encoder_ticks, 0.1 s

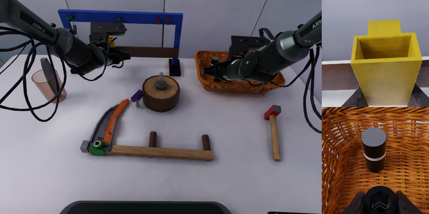R joints 11 119 -52 20 -24 -13, 475 -240 64, 76 1 -65, 2 -100 0, 25. L joints -21 130 -73 -44 -30 30, 547 154 76, 87 0 -49, 0 -100 1, 36. Camera -19 -18 439, 65 -3 -76, 0 -100 3
2178,3397,1454,2275,1779,1902,25,1809,3523,1220,1543,1703,2384,36

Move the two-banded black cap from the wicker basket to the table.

2179,3373,1453,2300,1801,1877,0,1809,3528,1220,1551,1698,2374,0
